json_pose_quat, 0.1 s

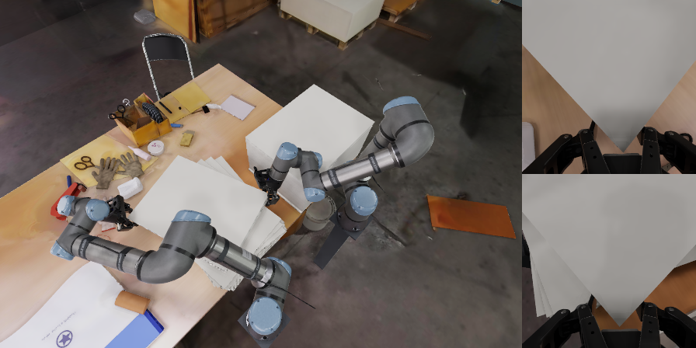R 336 -36 160, 3 38 -93, 89 -44 -15, 59. L 705 436 131, -21 -46 -86, -88 47 -3, 58. Camera -55 401 1351, 36 -38 -85, -72 -69 0
{"right": {"position": [0.336, -0.036, 0.160], "rotation": [0.157, -0.841, -0.506, -0.112], "gripper": 0.059}, "left": {"position": [0.705, 0.436, 0.131], "rotation": [0.216, 0.493, -0.830, 0.147], "gripper": 0.058}}

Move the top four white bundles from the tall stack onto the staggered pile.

{"right": {"position": [0.333, -0.030, 0.163], "rotation": [0.160, -0.840, -0.504, -0.122], "gripper": 0.058}, "left": {"position": [0.703, 0.431, 0.129], "rotation": [0.221, 0.486, -0.833, 0.146]}}
